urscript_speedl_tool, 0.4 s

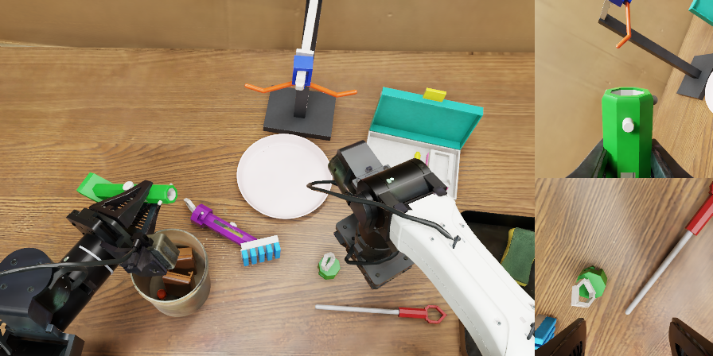R 162 727 230, 7 100 1, 49 -2 -87, 52. L -148 593 277, 53 5 85, 40 87 -30, 24. Camera 867, 1 89 46, 100 -1 0

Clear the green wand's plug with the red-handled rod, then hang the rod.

speedl(in_tool([0.058, 0.101, 0.119, -0.06, 0.19, 0.92]), a=5) # right
rq_move(114) # right
speedl(in_tool([0.000, 0.000, 0.000, 0.00, 0.00, 0.00]), a=5) # left
rq_move(255) # left
